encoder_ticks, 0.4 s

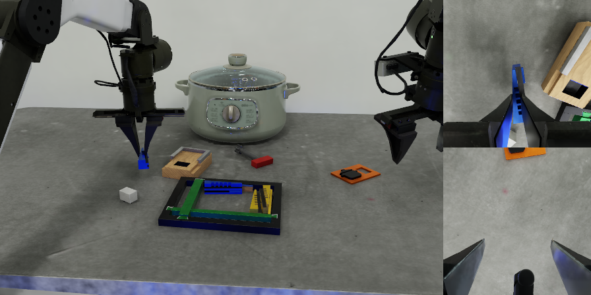R joints 5 81 66 -59 2 -22, 300 -283 120, 25 1 -97, 42 -90 10, 78. L joints -16 127 110 -72 -1 -26, 417 185 53, -2 0 -100, 17 -98 -1, 9. Camera -338 -46 368, 93 9 -37, 10 -99 0
2107,2969,2800,1381,2066,1802,78,1871,3497,3298,1227,2037,1758,9

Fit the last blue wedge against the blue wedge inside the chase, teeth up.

2107,2969,2800,1381,2066,1802,78,1799,3476,3285,1233,2041,1454,0
